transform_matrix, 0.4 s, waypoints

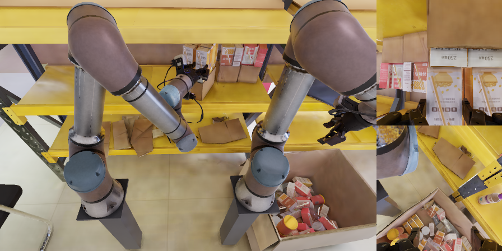R 130 -549 109, 33 13 -94, 78 -60 19, 75. L 485 -102 193, 88 -46 -7, 46 89 0, 55. Camera -334 -3 660, 68 -4 -73, -4 -100 2
right matrix: 0.534 0.778 0.331 0.130 0.792 -0.597 0.126 -0.549 0.296 0.194 -0.935 0.109; gripper: 0.075
left matrix: -0.065 0.464 0.884 0.485 0.037 0.886 -0.462 -0.102 -0.997 0.003 -0.075 0.193; gripper: 0.055

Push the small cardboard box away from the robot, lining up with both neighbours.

right matrix: 0.534 0.778 0.331 0.130 0.792 -0.597 0.126 -0.549 0.296 0.195 -0.935 0.109; gripper: 0.076
left matrix: -0.064 0.463 0.884 0.435 0.034 0.886 -0.462 -0.076 -0.997 0.000 -0.073 0.194; gripper: 0.054
